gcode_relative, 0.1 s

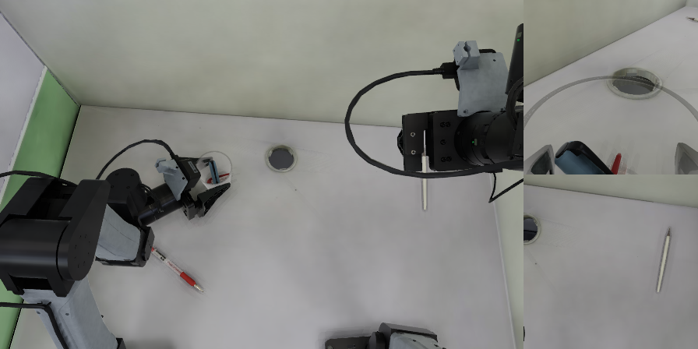R 279 -270 311, 47 0 -88, 2 -100 1, 98. L 354 56 47, 49 -85 -19, -86 -50 2, 66. Camera 63 -19 765, 37 -2 -93, -7 -100 0

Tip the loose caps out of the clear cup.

T2 G91 G1 X0.3 Y-0.1 Z2.2 A0.0 B0.0 C0.0 S56.3
